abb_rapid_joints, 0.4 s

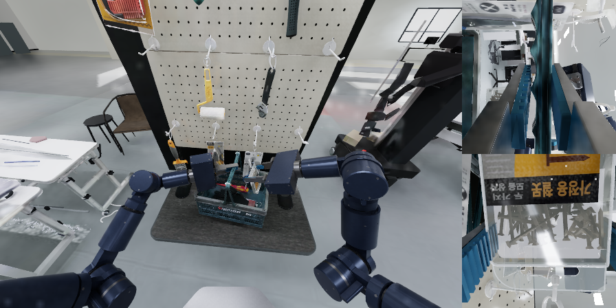R joints 138 -108 70 105 34 -99 -12, 520 -80 320, 38 76 -53, -89 45 0, 61. L joints -107 -105 114 -96 -62 55 -32, 563 -18 309, 26 -96 2, -4 1 100, 12. Torso joints 546. Base. Head 0 40. Camera 147 -1 727, 77 0 -64, 0 -100 1
T_ROB_R: MoveAbsJ [137.9,-107.6,69.5,104.8,33.6,-99.0,-12.1], vmax, fine, tool0;
T_ROB_R: g_MoveTo 60.7;
T_ROB_L: MoveAbsJ [-107.3,-105.4,114.3,-96.4,-62.5,55.3,-32.3], vmax, fine, tool0;
T_ROB_L: g_MoveTo 12.3;
Set_torso [545.9];
Set_base [0.0,0.0,0.0];
Set_head [0.0,40.0];

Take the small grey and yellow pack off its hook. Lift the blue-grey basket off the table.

T_ROB_R: MoveAbsJ [138.0,-107.6,69.5,104.8,33.6,-99.0,-12.1], vmax, fine, tool0;
T_ROB_R: g_MoveTo 19.9;
T_ROB_L: MoveAbsJ [-107.3,-105.2,115.0,-98.9,-60.7,55.9,-35.2], vmax, fine, tool0;
T_ROB_L: g_MoveTo 0.0;
Set_head [0.0,39.9];
